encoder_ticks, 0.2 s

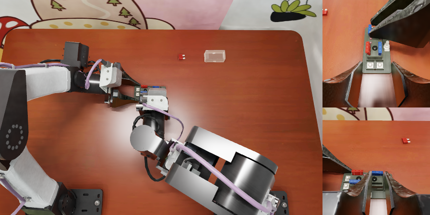R joints 61 120 34 74 61 10, 312 9 44, 99 -2 -10, -2 -100 2, 21. L joints -4 117 53 -13 76 76, 314 70 18, -2 -97 -24, -100 1 2, 48. Camera 103 -9 675, 24 0 -97, 1 -100 0
2740,3417,2433,2893,2746,2158,21,2001,3380,2651,1898,2912,2912,48

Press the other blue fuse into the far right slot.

2741,3417,2433,2893,2746,2158,4,1996,3374,2646,1902,2905,2907,38
